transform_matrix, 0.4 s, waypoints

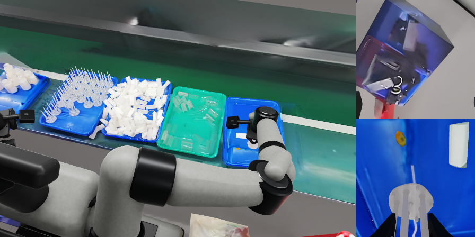R 452 -428 96, 2 -8 -100, 100 2 2, 26. L 176 371 187, 0 -1 -100, -82 -57 0, 89. Camera -69 -275 932, 53 15 -83, 27 -96 0
right matrix: -0.023 1.000 0.021 0.452 0.996 0.024 -0.083 -0.428 -0.084 0.019 -0.996 0.096; gripper: 0.026
left matrix: 0.570 -0.822 0.002 0.176 -0.822 -0.570 -0.007 0.371 0.007 0.003 -1.000 0.187; gripper: 0.089

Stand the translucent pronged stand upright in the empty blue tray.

right matrix: -0.033 0.999 0.025 0.453 0.996 0.035 -0.076 -0.431 -0.077 0.023 -0.997 0.071; gripper: 0.015
left matrix: 0.571 -0.821 0.001 0.176 -0.821 -0.571 -0.007 0.371 0.006 0.003 -1.000 0.187
